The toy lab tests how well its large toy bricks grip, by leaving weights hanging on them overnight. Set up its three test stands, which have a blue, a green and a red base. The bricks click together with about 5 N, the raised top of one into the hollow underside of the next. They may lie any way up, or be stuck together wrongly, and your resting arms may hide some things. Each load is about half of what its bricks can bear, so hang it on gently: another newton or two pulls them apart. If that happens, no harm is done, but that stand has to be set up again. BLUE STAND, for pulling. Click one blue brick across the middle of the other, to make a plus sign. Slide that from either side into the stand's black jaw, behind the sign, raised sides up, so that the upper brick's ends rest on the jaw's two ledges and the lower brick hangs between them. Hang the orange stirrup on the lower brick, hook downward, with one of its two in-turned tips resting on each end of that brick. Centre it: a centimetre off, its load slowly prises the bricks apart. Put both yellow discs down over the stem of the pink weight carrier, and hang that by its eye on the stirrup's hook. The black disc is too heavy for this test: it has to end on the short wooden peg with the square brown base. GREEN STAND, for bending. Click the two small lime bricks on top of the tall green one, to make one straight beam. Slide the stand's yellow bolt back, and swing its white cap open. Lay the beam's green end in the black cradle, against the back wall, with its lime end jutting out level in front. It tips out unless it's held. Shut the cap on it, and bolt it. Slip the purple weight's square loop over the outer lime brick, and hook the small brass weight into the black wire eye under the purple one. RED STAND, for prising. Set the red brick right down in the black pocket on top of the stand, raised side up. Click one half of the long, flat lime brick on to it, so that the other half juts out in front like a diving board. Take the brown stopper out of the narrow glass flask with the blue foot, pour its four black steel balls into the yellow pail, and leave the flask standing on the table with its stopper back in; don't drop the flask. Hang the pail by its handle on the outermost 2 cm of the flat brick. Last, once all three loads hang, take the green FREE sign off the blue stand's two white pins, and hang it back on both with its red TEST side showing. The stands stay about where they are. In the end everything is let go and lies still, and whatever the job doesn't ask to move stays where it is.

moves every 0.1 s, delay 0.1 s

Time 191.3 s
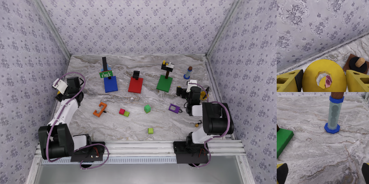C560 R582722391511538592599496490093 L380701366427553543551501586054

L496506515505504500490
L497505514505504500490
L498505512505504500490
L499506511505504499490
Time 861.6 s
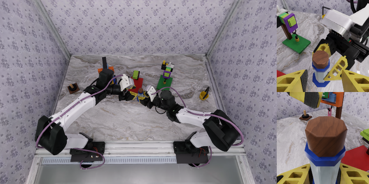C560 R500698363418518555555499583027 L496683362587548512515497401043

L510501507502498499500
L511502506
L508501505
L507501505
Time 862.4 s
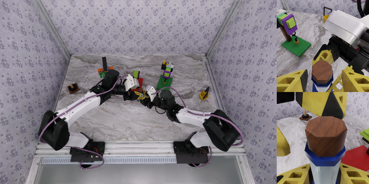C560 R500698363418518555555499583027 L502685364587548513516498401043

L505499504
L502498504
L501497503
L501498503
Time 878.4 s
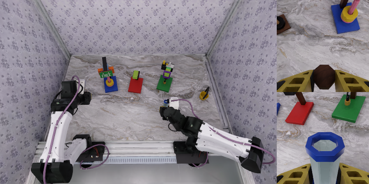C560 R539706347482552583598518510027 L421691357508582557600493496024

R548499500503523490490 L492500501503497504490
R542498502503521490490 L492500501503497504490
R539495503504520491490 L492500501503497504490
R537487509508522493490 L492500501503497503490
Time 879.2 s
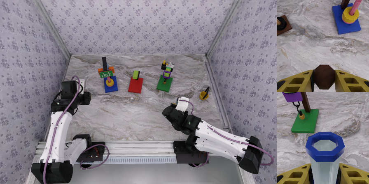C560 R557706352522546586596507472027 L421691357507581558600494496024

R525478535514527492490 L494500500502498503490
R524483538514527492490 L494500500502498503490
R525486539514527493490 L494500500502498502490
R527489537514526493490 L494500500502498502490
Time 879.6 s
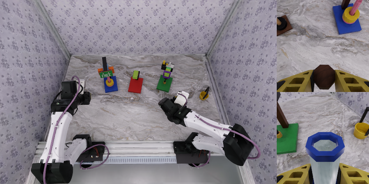C560 R565708364551537578584498446027 L421691357507581558600494497024

R529492535514525492490 L494500500502498502490
R523490525512519493490 L495500500502498502490
R524493522511518493490 L495500500502498502490
R525494519510518493490 L495500500502498502490
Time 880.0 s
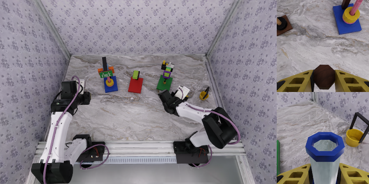C560 R572711373566531569573497432027 L421691357507581558600494497024

R526497518509518492490 L495500500502498502490
R524498514508516492490 L494500500502498502490
R520496510507513493490 L495500500502498502490
R517494508506511494490 L496500501
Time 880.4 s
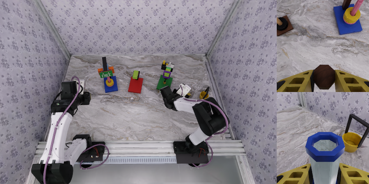C560 R579716378576526560562497422027 L420691357506581559600495497024

R514493506505510494490 L497500501
R512493504504509494490 L497500500
R511494503504508494490 L498501500
R511494501503507494490 L498501500
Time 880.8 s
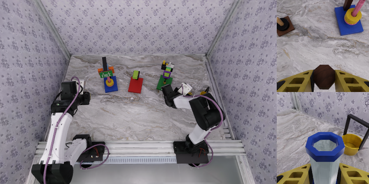C560 R583718381580523555557499418027 L420691357505580560600495498024

R511494501503507494490 L498501500
R511495501502507494490 L498500500
R510494500501507493490
R507492499500506494490 L498500500
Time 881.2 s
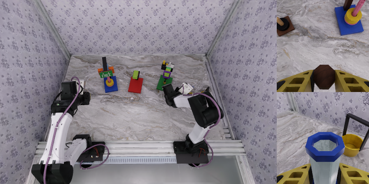C560 R585719382582522553554500416027 L420691357505580559600495498024

R505490498501505494490
R504490497500504494490 L498500500
R505492495499504493490
R505492495499504493490
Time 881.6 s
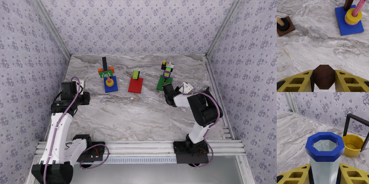C560 R585719383582522552553502415027 L419691357505580560600496498024

R505492495499504493490
R505492496499504493490
R505492495499504493490
R504493496499504494490
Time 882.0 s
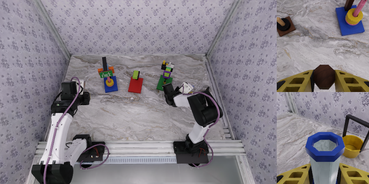C560 R586718383583521552553501415027 L419691357504580560600496498024

R504493497499503495490
R504494497499503495490
R504495496498503495490
R504495496498503495490
R504495496498503495490
R504495496498503495490
R504495496498503495490
R504495496498503495490
R504495496498503495490
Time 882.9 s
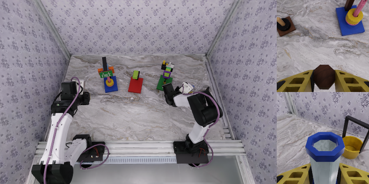C560 R586718383583520552552502415027 L419691357504580560600496498024

R503496496498502496490
R503498495497502496490
R502500496497501497490
R501500497
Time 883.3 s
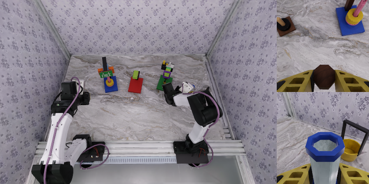C560 R586716383585518550550501414027 L419691357504580560600496498024

R501501498
R501501498
R500501498
R500502498500499502490
R499502497501497505490
R503506501504498511490
R508511505507498516490
R511511512511498521490
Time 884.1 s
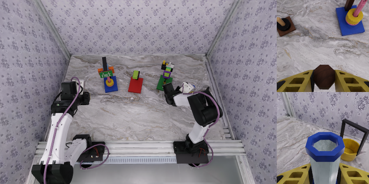C560 R588718383585520549549503413027 L419691357504580560600496498024

R509509516515497524490
R506504521518496525490
R504500524521495525490
R503497525522494525490
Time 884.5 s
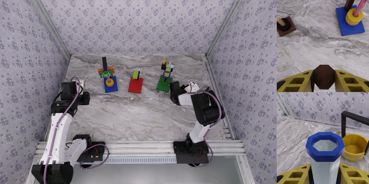C560 R593721386582529549545519413027 L419691357504580560600496498024

R502495524523493524490
R500493522524492524490
R499492521525492524490
R496492519526492524490
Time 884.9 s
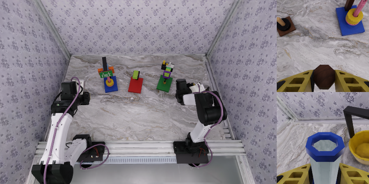C560 R598722391577536553539541417027 L419691357504580560600496498024

R494491517526492524490
R491492513526492524490
R490491511527492525490
R489490510527492525490
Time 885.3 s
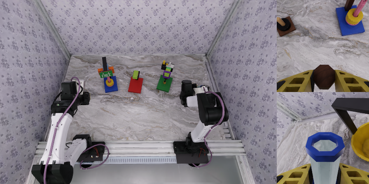C560 R600724392570540559528560425027 L419691357504580560600496498024

R489487510527492525490
R489483511523493518490
R488480512519493512490
R488478512519493512490
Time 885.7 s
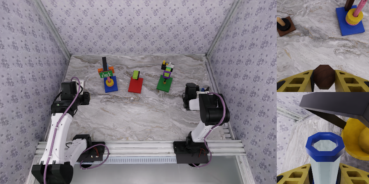C560 R601726391563543564515574435027 L419691357504580560600496498024

R489479510521493514490
R492484509517494512490
R493486510513495508490
R492487512510495505490
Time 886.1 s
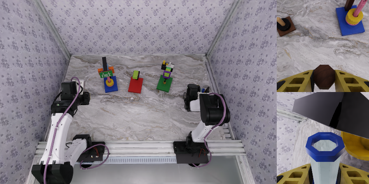C560 R601726391560543567508581442027 L419691357504580560600496498024

R493490510509495504490
R494492508509495505490
R495494507510494505490
R493494507509494505490
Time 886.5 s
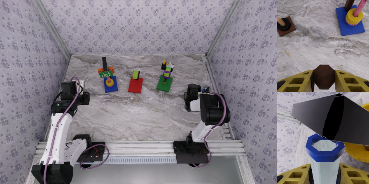C560 R603726392561542567505582443027 L419691357504580560600496498024

R491494507508493504490
R489493507507493503490
R489493507507493503490
R490493507507493503490
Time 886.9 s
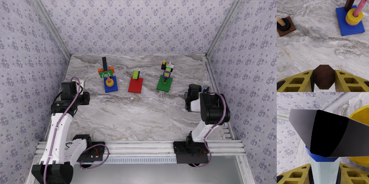C560 R603726392561542568505583444027 L419691357504580560600496498024

R490493507507493503490
R490494507506493503490
R490494506506493503490
R490494506506493503490
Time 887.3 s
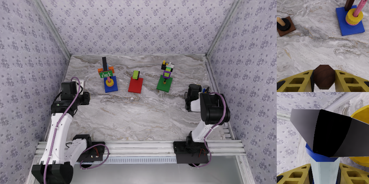C560 R603725392561542568505583445027 L419691357504580560600496498024

R490494506506493503490
R490494506506493503490
R490494506506493503490
R491494506506494502490
R493493506505495502490
R495493505504497501490
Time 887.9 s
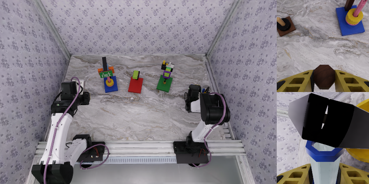C560 R601725392557541571505585447027 L419691357504580560600496498024

R496495504503498501490
R497495503503498500490
R497495503503498500490
R497495503503498500490
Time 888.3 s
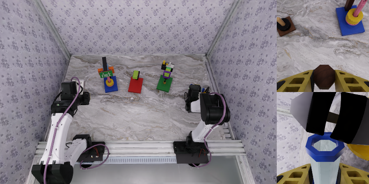C560 R601725393556541572505585448027 L419691357504580560600496498024

R497496503
R497496503
R498497502
R498497502
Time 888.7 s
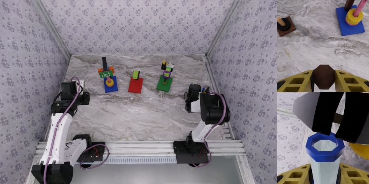C560 R601725393556540573505586449027 L419691357504580560600496498024

R497497502
R498497502
R498497502
R498497502
R498497502
R498497502
R498497502
R499498501
R499499500504499504490
R500499500507499509490
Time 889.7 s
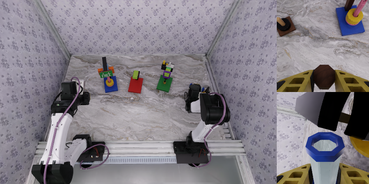C560 R600724393555539574505586450027 L419691357504580560600496498024

R500499500511499513490
R499498501513499515490
R498497503514498516490
R497496504514498516490
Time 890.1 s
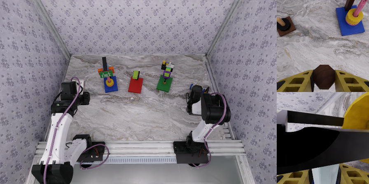C560 R602725392551539577494590458027 L419691357504580560600496498024

R497494504513498514490
R496493504512498511490
R496492504510498509490
R496492504509498508490
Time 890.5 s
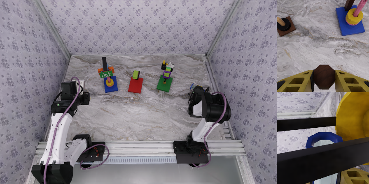C560 R602725392546538580484593466027 L419691357504580560600496498024

R497492504508499508490
R497493503508499508490
R498494502507499508490
R498495501507499508490
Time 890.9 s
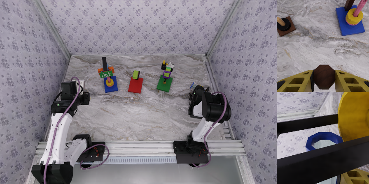C560 R602723392544535583477593472027 L419691357504580560600496499024

R498495502507499508490
R498495502507499507490
R498495502507499507490
R498494502507499507490
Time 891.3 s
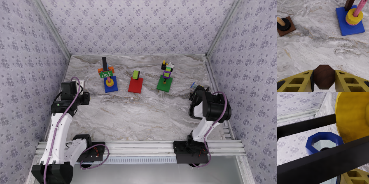C560 R602722392542534584471593477027 L419691357504580560600496499024

R498494502507498508490
R498493502507498508490
R498495501507498507490
R497497501506498507490
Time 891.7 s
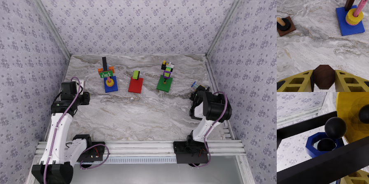C560 R602721392540531586466592482027 L419691357504580560600496499024

R496500501504498506490
R496500501502499504490
R496501501501499503490
R497502500
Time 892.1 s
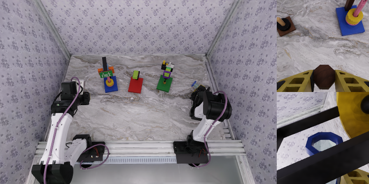C560 R602719392539529587462592486027 L419691357504580560600496499024

R497502500
R497502500
R497502500
R497502500
R497502500
R497502500
R497502500
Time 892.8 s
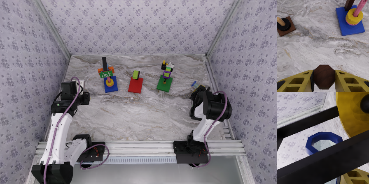C560 R602719392539529588461591487027 L419691357504580560600496499024

R497502500
R498502500
R498502500
R498502500
R498502500
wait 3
R500495504500501498490
R500488508501501495490
R498489508495501489490
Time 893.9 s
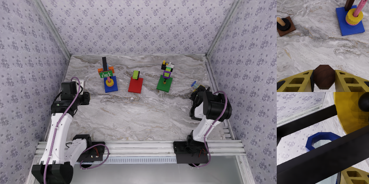C560 R601720392538529588461591486027 L419691357504580560600496499024

R498491508490502483490
R501491507486503478490
R503493506483504476490
R505497503480505475490
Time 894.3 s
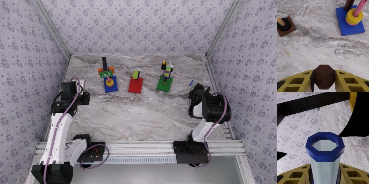C560 R599718395540531586475594478027 L419691357504580560600496499024

R505499502479506474490
R505499501479506474490
R505499500479506473490
R507502498482505480490
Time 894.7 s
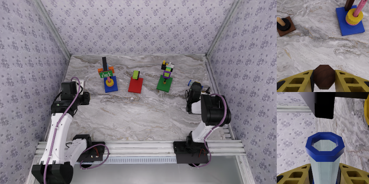C560 R597719396547535581492593464027 L419691357504580560600496499024

R509506497486504486490
R509503498485505484490
R507499501483504480490
R504495503481504476490
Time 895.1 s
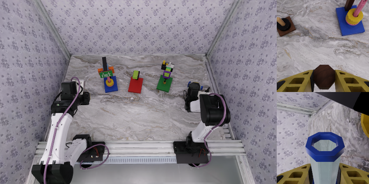C560 R597721396554538575506587451027 L419691357504580560600496499024

R504495501479504474490
R505498497477505473490
R505499495475505473490
R507494494482505479490
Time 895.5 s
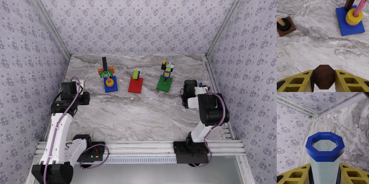C560 R596719398561536570524576440027 L419691357504580560600496499024

R508488494489505485490
R506486492488504485490
R500481493486503482490
R493480487484499481490
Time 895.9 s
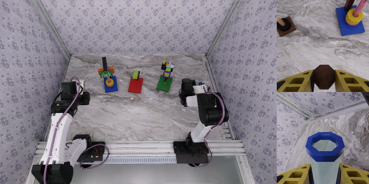C560 R595719397566536566532566432027 L419691357504580560600496499024

R489481479483497481490
R484481474485492484490
R479484471486488488490
R477488466487486489490
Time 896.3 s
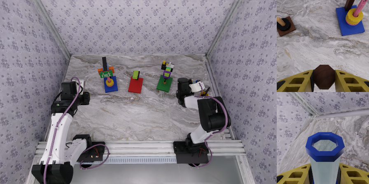C560 R588712393562534571546557432027 L419691357504580560600496499024

R476490464487485491490
R478495465488485492490
R481499467488486492490
R480504468488484491490
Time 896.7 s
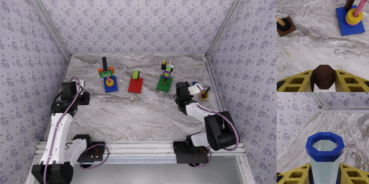C560 R579707385552534579559553439027 L419691357504580560600496499024

R476507468488481491490
R471507472489478491490
R468507476489476490490
R465504485493474490490
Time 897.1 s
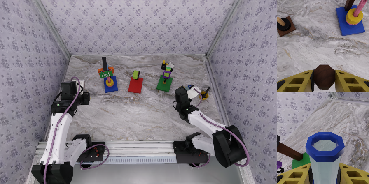C560 R569706377535535587573548451027 L419691357504580560600496499024

R463501490496474491490
R468502494496477491490
R471500498497481492490
R475500500498483493490
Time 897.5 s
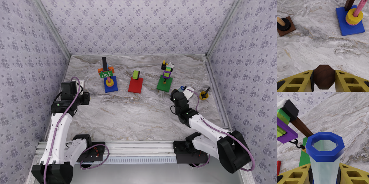C560 R560708375518538591584542466027 L419691357504580560600496499024

R477500500499484493490
R470492504501482494490
R463483508504479494490
R466480509505482495490
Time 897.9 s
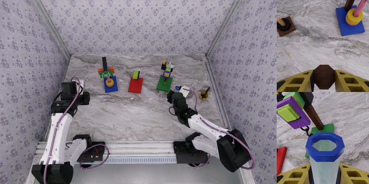C560 R552710374503540592592536481027 L419691357504580560600496499024

R462475509507480496490
R457472509509477496490
R452472507510474495490
R449473505511472494490
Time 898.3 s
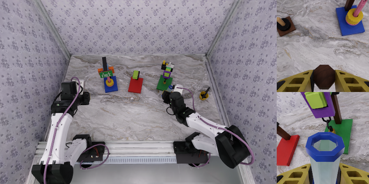C560 R543709375488539591595532498027 L419691357504580560600496499024

R449471502512472495490
R449470501513472495490
R449468499515472496490
R450468497516472496490
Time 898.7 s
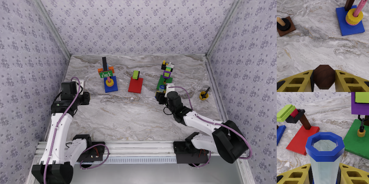C560 R529707374464536586593525528027 L419691357504580560600496499024

R451468494517472496490
R451466493517472497490
R452467490518472497490
R456469489518474498490
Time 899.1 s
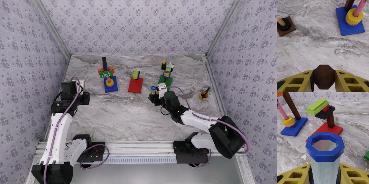C560 R517705371444531577583518553027 L419691357504580560600496499024

R466472491515480499490
R471474492514483500490
R474474493514484500490
R475475493513485501490
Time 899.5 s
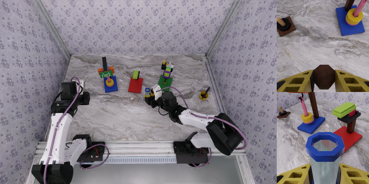C560 R510704368433527569574511567027 L419691357504580560600496499024

R477476494512487501490
R481476496511490502490
R482477497510490502490
R483477498510490502490
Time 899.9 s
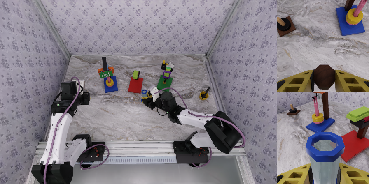C560 R506704365426525563566507575027 L419691357504580560600496499024

R483478497510490502490
R483478497510490503490
R484478498510491503490
R486479499508493503490
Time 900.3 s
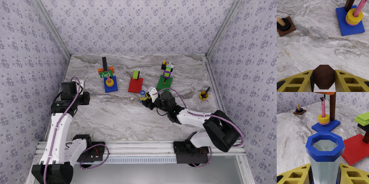C560 R503704363422523558560503580027 L419691357504580560600496499024

R489479500507495503490
R490479501507496503490
R491479502507497503490
R492480502506497503490
